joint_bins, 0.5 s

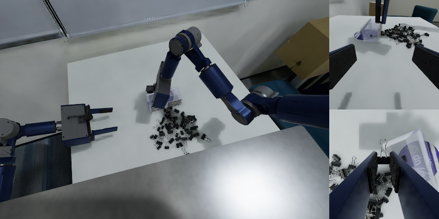R joints -51 94 62 -83 26 107 -34, 500 -68 84, 9 24 -97, 94 -33 0, 17. L joints -94 -86 98 -103 -70 81 69, 464 124 85, 12 -93 -35, -99 -12 0, 86. Torso joints 495. Base. Head -14 58. Camera 117 -14 655, 51 -13 -85, -24 -97 0

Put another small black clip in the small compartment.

141 119 138 159 150 114 71 13 128 128 128 128 128 128 128 255 128 128 128 128 128 128
